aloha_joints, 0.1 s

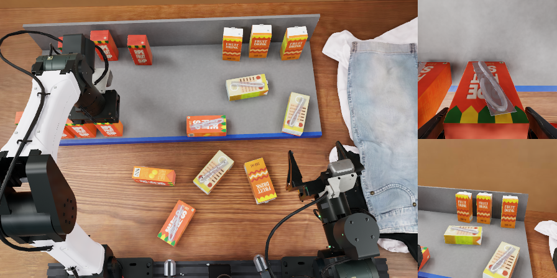R joints 9 -3 0 -4 -2 0, 237 -203 200, 98 19 -2, 19 -98 0, 93. L joints 2 107 84 -65 0 1, 353 262 109, 3 0 -100, 2 -100 0, 56. Camera 38 2 901, 31 1 -95, -1 -100 -2
[0.039, 1.869, 1.459, -1.130, -0.003, 0.022, 0.60, 0.160, -0.057, 0.003, -0.064, -0.036, 0.000, 0.99]

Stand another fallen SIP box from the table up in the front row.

[0.038, 1.905, 1.463, -1.133, -0.005, 0.030, 0.66, 0.160, -0.057, 0.003, -0.064, -0.036, 0.000, 0.99]
